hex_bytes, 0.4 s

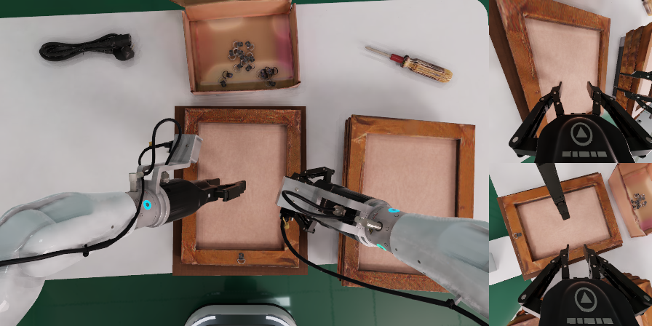R 97 764 4, -41 89 22, 31 -9 95, 35. L -22 806 11, 49 86 15, 87 -49 -9, 60. Camera 856, 1 100 7, 100 -1 0

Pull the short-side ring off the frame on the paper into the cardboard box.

87F3FD87DA526463619A28008008008008008006C0
